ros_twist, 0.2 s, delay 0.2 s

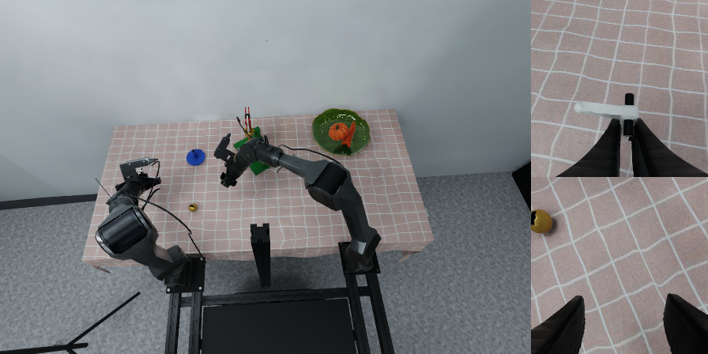R 295 121 111, 8 45 -89, 90 -41 -13, 54. L 317 421 116, 72 8 -68, 11 -99 0, 6. Camera -187 8 1011, 46 -2 -89, -8 -100 -2

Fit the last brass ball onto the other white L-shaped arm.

right_twist: {linear: {x: -0.085, y: 0.110, z: -0.039}, angular: {x: -0.01, y: -0.15, z: 0.02}}
right_gripper: {position: 0.055}
left_twist: {linear: {x: -0.003, y: 0.006, z: -0.002}, angular: {x: 0.00, y: 0.01, z: 0.02}}
left_gripper: {position: 0.000}
